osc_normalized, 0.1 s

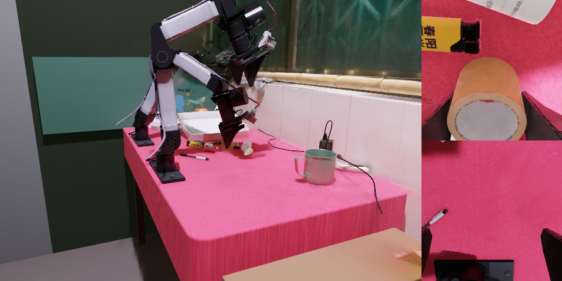R 273 -275 300, 45 0 -89, -1 -100 0, 87. L 309 -69 30, 30 -9 -95, -34 -94 -2, 50. Camera -227 -1187 357, 37 90 -25, 93 -38 0

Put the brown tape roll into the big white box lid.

[0.000, 0.000, 0.000, 0.000, 0.000, 0.000, -1.00, -0.002, 0.001, 0.108, 0.003, 0.004, 0.000, 0.80]
